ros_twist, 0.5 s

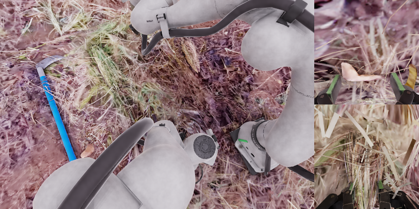R 645 -62 80, 0 0 -100, 20 -98 0, 40. L 77 -1 4, -2 6 -100, -100 -1 2, 91. Camera 143 103 933, 18 -8 -98, -41 -91 0

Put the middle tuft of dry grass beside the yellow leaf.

right_twist: {linear: {x: 0.000, y: 0.001, z: 0.000}, angular: {x: 0.00, y: 0.00, z: 0.00}}
right_gripper: {position: 0.017}
left_twist: {linear: {x: 0.048, y: 0.030, z: 0.142}, angular: {x: 0.07, y: 0.01, z: 0.55}}
left_gripper: {position: 0.091}
